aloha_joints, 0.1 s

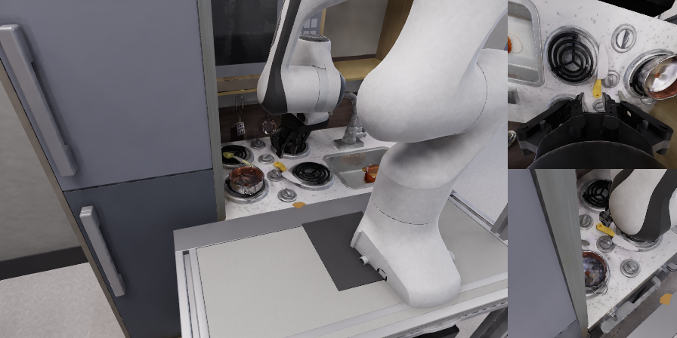R joints 4 10 9 -164 19 186 117, 389 62 136, 20 4 -98, -21 98 0, 38. Camera -308 359 588, 79 -22 -57, -27 -96 0
[0.072, 0.167, 0.159, -2.863, 0.328, 3.241, 2.036, 0.44]

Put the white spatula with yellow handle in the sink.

[0.108, 0.187, 0.166, -2.868, 0.363, 3.289, 2.076, 0.45]
